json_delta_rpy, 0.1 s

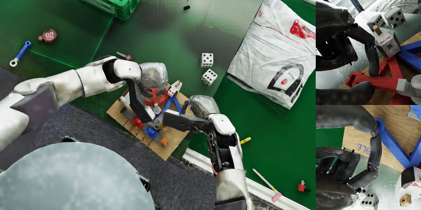R 427 -40 49, -21 32 -92, 85 53 -1, 6, tips 88 107 102, 39 127 128, 15 103 70, -4 109 76, -20 104 68. L 445 81 57, 1 -2 -100, -61 79 -2, 9, tips 90 -113 94, 40 -130 128, 15 -102 70, -3 -112 70, -17 -107 70. Camera 141 -94 1157, 24 13 -96, 47 -88 0

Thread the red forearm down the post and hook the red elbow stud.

{"right": {"grip": 0.00}, "left": {"position": {"x": -0.5, "y": 0.5, "z": -1.1}, "rotation": {"roll": 0.0, "pitch": 0.1, "yaw": 0.1}, "grip": 0.00}}
